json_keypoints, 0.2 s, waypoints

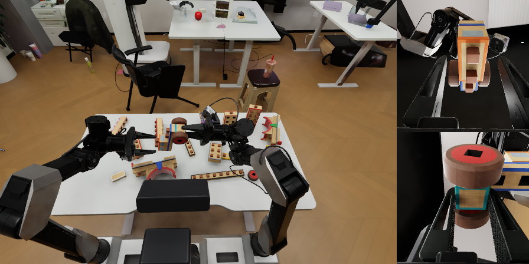R 283 -29 350, -7 98 20, 7 20 -98, 31. L 283 86 280, 7 -98 -19, 99 5 10, 53. Camera -86 -54 804, 62 -4 -78, -4 -100 1
{"right": {"points": [290.7, -146.5, 326.0, 280.7, -34.4, 374.9, 284.4, -24.0, 324.9]}, "left": {"points": [274.6, 203.9, 303.3, 318.7, 88.2, 283.8, 246.4, 84.7, 276.7]}}

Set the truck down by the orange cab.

{"right": {"points": [290.4, -146.4, 326.0, 281.6, -31.1, 359.6, 283.0, -27.0, 340.0]}, "left": {"points": [275.4, 191.8, 298.9, 319.3, 76.1, 278.0, 246.2, 72.8, 271.8]}}
